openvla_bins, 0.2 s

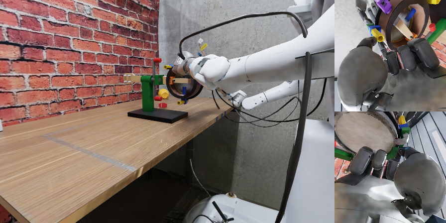R 176 -212 908, -48 -3 -88, 85 26 -47, 0, tips -52 -162 219, -56 -166 222, -30 -140 134, -6 -137 139, 10 -146 127. L 128 -199 803, 53 10 84, -82 -16 54, 5, tips -52 163 213, -53 178 215, -28 153 120, -7 157 116, 12 161 110. Camera 242, 0 -98 -22

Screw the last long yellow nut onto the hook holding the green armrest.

128 128 128 128 128 128 0 128 128 128 128 128 128 128 128 128 128 128 128 128 128 128 130 126 126 136 126 142 0 129 129 128 128 128 128 128 128 128 128 128 128 128 128 128
